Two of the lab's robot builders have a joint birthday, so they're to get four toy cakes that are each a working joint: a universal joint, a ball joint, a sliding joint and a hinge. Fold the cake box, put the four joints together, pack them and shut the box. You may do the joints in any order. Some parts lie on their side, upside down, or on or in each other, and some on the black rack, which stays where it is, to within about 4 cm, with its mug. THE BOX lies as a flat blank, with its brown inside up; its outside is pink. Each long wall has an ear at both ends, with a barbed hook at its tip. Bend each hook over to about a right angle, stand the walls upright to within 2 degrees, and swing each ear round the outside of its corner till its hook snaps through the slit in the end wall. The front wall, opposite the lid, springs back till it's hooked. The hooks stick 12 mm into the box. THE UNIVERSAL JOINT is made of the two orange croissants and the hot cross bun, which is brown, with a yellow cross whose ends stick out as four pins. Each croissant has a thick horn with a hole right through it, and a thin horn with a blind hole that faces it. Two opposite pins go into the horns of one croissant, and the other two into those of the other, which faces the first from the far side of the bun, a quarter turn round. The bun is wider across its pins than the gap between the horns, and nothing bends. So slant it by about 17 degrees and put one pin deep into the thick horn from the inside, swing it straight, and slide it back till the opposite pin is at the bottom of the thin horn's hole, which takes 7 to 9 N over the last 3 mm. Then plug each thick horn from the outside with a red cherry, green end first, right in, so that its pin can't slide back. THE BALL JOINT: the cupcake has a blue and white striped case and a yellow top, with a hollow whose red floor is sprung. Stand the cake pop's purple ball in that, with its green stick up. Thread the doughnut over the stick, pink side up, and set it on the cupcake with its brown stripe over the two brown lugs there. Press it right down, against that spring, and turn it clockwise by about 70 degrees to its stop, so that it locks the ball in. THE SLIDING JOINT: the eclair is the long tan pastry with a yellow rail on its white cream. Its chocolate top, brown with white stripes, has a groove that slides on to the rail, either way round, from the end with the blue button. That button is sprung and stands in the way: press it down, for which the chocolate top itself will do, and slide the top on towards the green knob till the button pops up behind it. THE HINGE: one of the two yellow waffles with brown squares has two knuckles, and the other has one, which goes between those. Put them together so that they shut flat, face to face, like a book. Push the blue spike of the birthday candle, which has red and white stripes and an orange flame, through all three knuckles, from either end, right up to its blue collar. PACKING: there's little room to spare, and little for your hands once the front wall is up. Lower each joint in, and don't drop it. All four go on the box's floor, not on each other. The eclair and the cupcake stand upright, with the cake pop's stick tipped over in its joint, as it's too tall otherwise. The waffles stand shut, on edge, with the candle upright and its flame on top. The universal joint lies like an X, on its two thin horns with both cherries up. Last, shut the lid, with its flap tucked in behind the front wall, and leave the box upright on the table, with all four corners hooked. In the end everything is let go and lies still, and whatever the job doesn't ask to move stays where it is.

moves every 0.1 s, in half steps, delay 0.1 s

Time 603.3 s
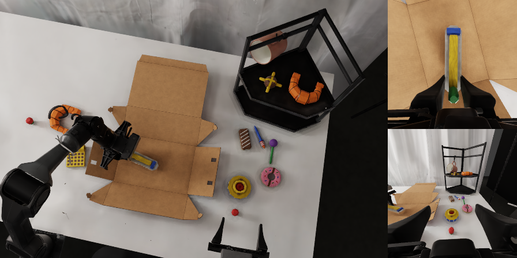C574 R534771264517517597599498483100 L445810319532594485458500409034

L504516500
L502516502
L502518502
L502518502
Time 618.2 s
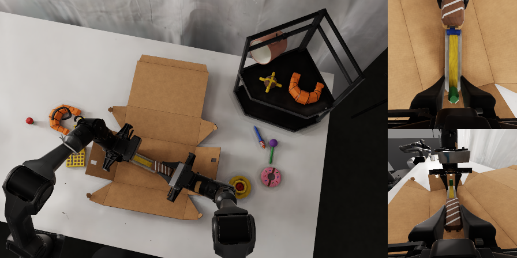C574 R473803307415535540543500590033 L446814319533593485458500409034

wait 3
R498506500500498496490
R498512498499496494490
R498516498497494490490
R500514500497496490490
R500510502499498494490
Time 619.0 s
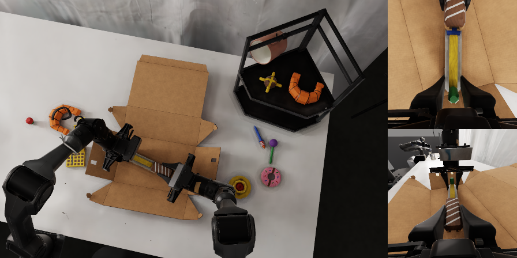C574 R473805306416538538542500591033 L446814319533593485458500409034

R500504504
R500502504
R500502504
R500502504
R500502504
R500502504
R502502504
R502500504
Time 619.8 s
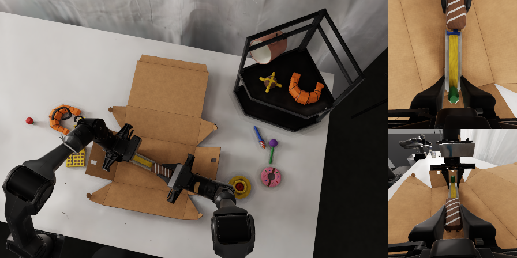C574 R473805306416538538541500591033 L446814319533593485458500409034

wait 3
R502500502
R502500504
hold
hold
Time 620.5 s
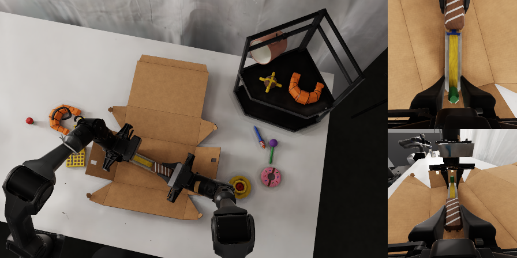C574 R473805306416538539541499591033 L446814319533593485458500409034

hold
hold
R500502498
R498500496
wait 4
R500508498
R500514498
R500520498
R500526498
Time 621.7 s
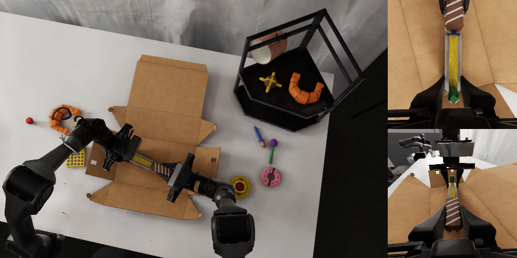C574 R473806306416538538541500591033 L446814319533593485458500409034

R500520498
R500514498
R502512498
R502512498
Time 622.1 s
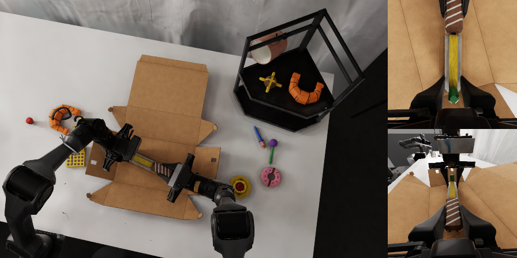C574 R473807306416538538541500591033 L446814319533593485458500409034

R496512502
R489512505
R483510506
R483510506
R487512507
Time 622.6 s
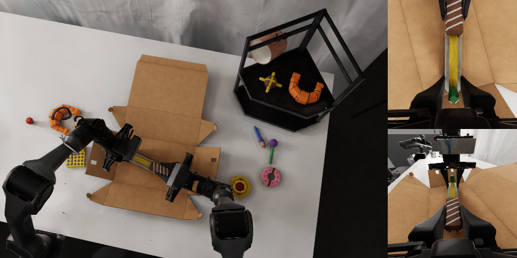C574 R471807307416537539541500591033 L446814319533593485458500409034

R485510507
R483510506
R485510507
R490510503
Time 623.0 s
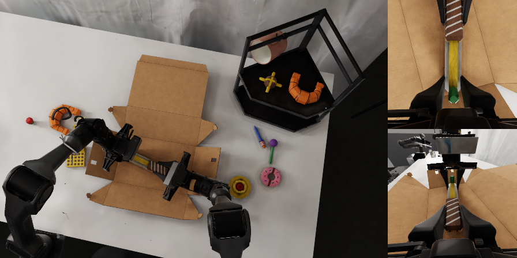C574 R469807308416537539541499591033 L446814319533593485458500409034

R494510501
R498510502
R498510500
R498510500
R498510500
R498510500
R498510500
R498510500
R500510500
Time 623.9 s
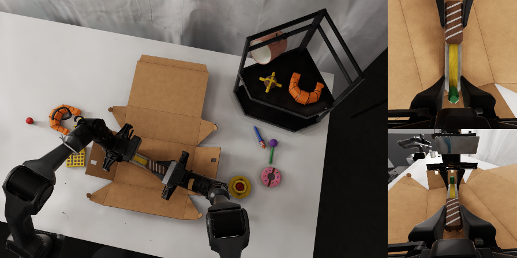C574 R468807308416537539541499591033 L446814319533593485458500409034

R500508500
R502508498
R502508498
R502508498
R502508498
R502508498
R502508498
R502508498
R502506498
R502506498
R496506502500500500490
R489504505502500504490
R483504506501500506490
R481502508503500506490
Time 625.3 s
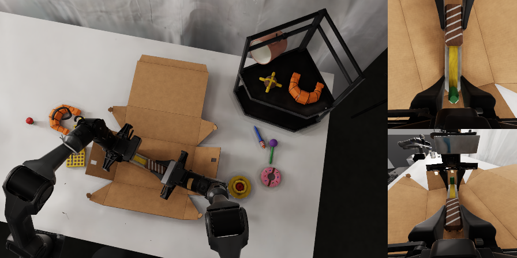C574 R467808309415536539542500591033 L446814319533593485458500409034

R479496508505498507490 L502498496498502498490
R475490508505496507490 L507498493
R471486507505496507490 L509496489
R467482507505496507490 L511496487496502498490
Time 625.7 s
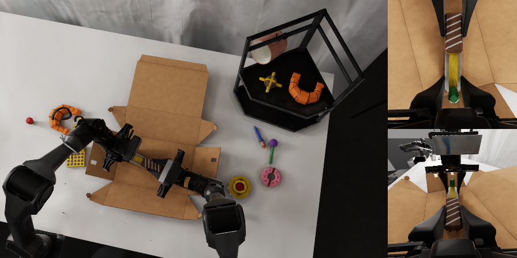C574 R464808311414533539541500591033 L446814319533593485458500409034

R469484505503496506490 L511496487
R467484507504496504490 L511496487
R465484507504496504490 L511498487
R465484507504496504490 L511496487
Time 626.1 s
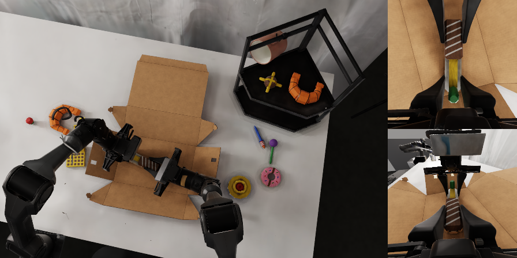C574 R461808312414533539541500591033 L446814319533593485458500409034

R467484507503496506490 L511496487
R469486505503496506490 L511498487
R469484505504496504490 L511496487
R467486507504496504490 L511496487
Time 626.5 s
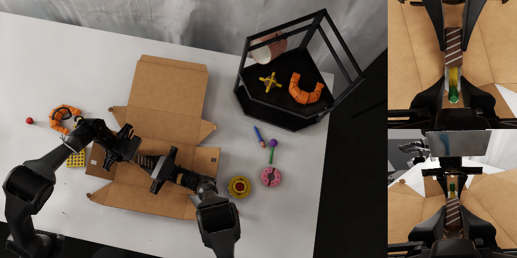C574 R458808313414533539541500591033 L446814319533593485458500409034

R465486507504496504490 L511496487
R467486507504496504490 L511496487
R467486505504496504490 L511496487
R468486503504496504490 L509496487
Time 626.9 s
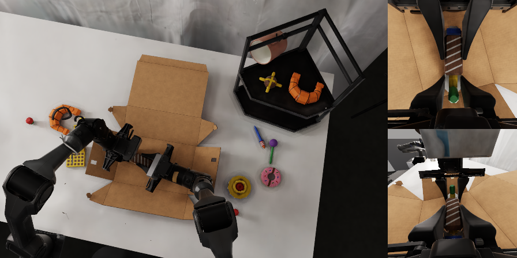C574 R455808315414533539541500591033 L446814319533593485458500409034

R474486501504496504490 L509498487
R480486498504496504490 L509498489
R484486496504496504490 L509498489
R486486497504496504490 L509498489
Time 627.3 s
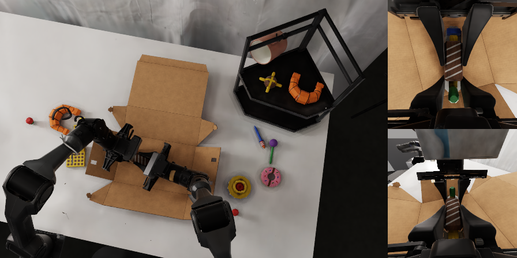C574 R453808316414533539541500591033 L446814319533593485458500409034

R486486495504496504490 L507498489
R490492497 L505498492
R494496497502498502490 L500500498500502500490
R494496497
R498500498500498500490 L498500500
R502504498500500498490 L495500506502500500490
R500504498 L496500504
R500504498 L496500504
R500504498 L496500504
R500504498 L496500504
R500504498 L496500504
R500504498 L496500504
R500504498 L496500504
R500504498 L498500504
L498500504
L498500504
L498500504
L498500504
L498500504
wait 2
R500502498500500500517
R502502498500500500517
R502504498498500500514
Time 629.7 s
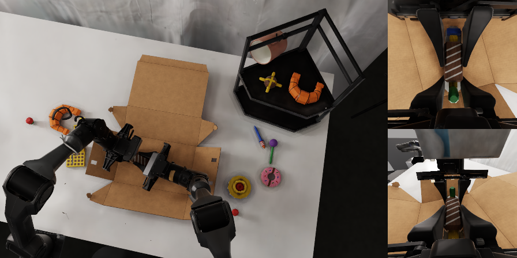C574 R453811315415536539541500591047 L446814319533593485457501410034

R500484504
R497468508505498509500
R497468508505498509500
R497468508505498509500
R522458496505500509500
R550448485505500509500
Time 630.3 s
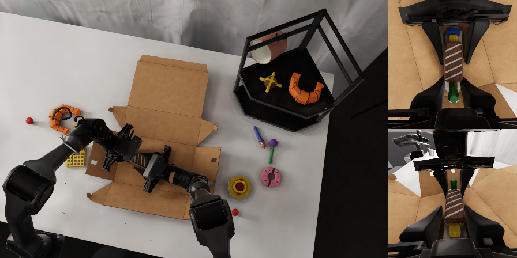C574 R454813314416539538542501591048 L446814319533593485457501410034

R544450486505498509500
R551434495509500511500
R555424495513502511500
R561414518517512508500
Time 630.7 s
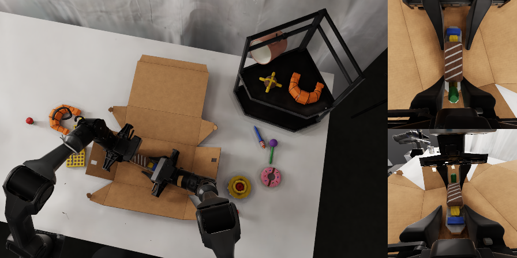C574 R463811310417541538542501591048 L446814319533593485458501409034

R560410542522518504500
R557410558524522500500
R562416562522526498500
R570418563522530498500
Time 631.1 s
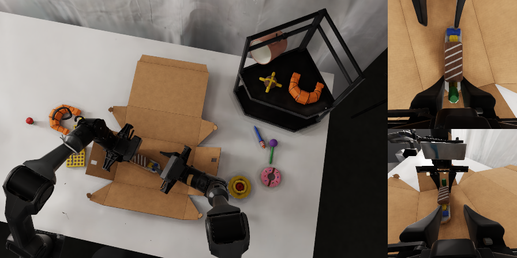C574 R472803316423541549551492586048 L446814319533593485458501409034

R572418561520532498500
R577418556520532498500 L500484500500498500490
R579420552518532498500 L500468500502494502490
R580422548518532498500 L500454502502492502490
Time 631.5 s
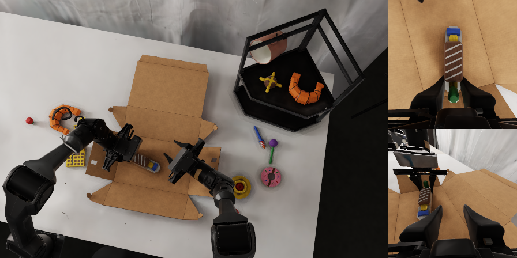C574 R484797324435542564563483576048 L446814319532593486459500409034

R584424542516532498500 L504448502504484504490
R587424539516532498500 L506450503504478504490
R587424535516532498500 L508456503503472506490
R590426529514534497500 L508460503503470506490
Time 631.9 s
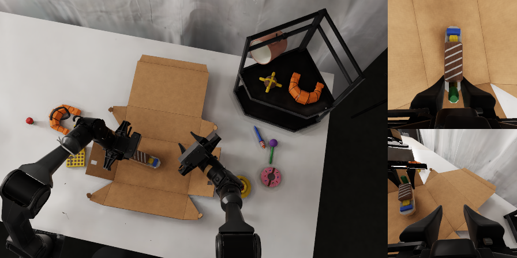C574 R497792330450543575574476563048 L446809320530595491470500405034

R590426525514534497500 L508460505505470507490
R592426521514534497500 L510460505508470505490
R565436516514522501500 L508468505506478503490
R565436510514522501500 L507468507506478501490
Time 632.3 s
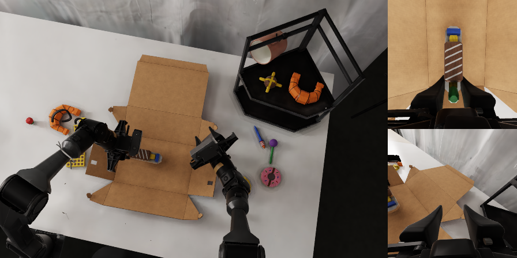C574 R511787333466544583582470549048 L447805320526596496485500401034

R572434507512526501500 L505468507506476501490
R586428506512532499500 L507464507508470501490
R564434506514524501500 L508468505508478499490
R566436502514524501500 L506470503506478499490
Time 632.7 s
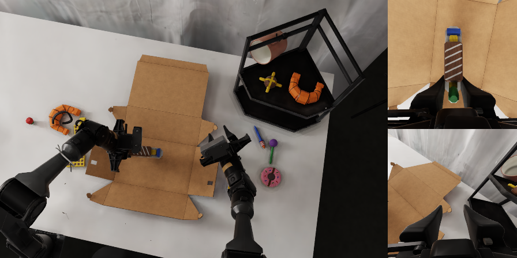C574 R521783333479545587587468538048 L447802320525597501499502400034

R573434497512526501500 L504472500506476501490
R587432492512530501500 L502472498506470501490
R565438496512522501500 L502476498506478501490
R565440492512524503500 L502476498506478499490
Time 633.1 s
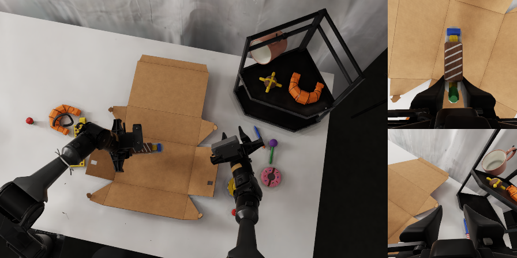C574 R533780332492546589590466526048 L448800321523597507512504401034

R570438487512526503500 L500476498506476499490
R584432480512532501500 L502476496506470499490
R589432472510534501500 L502476496506468497490
R588436466510534501500 L500476496506466497490
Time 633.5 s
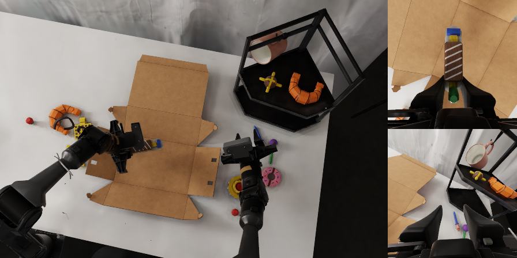C574 R544777328506547588593464512048 L448798320521597512527506404034

R586438464510534503500 L500476496506466497490
R582440460508534503500 L500478496506468497490
R581440456508534505500 L501478494507468495490
R577442453508534505500 L501480494507468495490
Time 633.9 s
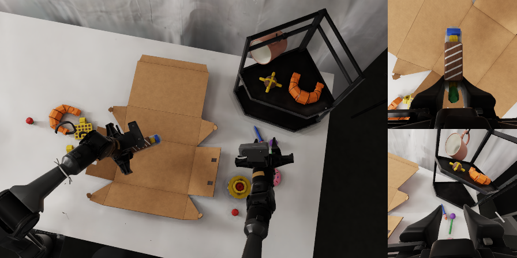C574 R557774321523550583593464496048 L448797319518597517544507410034

R573444447509534507500 L499480492507466495490
R570446442508534505500 L499482492507466493490
R564448442508532505500 L499484492507468493490
R558452437507532507500 L499486492507468493490
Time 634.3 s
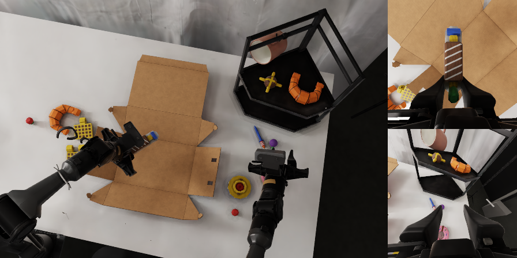C574 R568771311537554576592466480048 L447796317516596522560508421034

R555454431507534511500 L499486492507468493490
R551456433507532511500 L497488492505468492490
R543460428507530511500 L497490490505468490490
R540462423507532511500 L495492487505466490490
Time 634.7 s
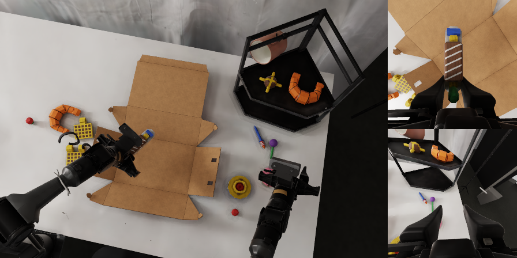C574 R576770300545560566589471465048 L447796316513596525574507433034

R535464427507530509500 L495492487507470493490
R527468424507530513500 L495494487507468491490
R520472422507530515500 L493498485507468491490
R513474427507528513500 L493498487505470490490
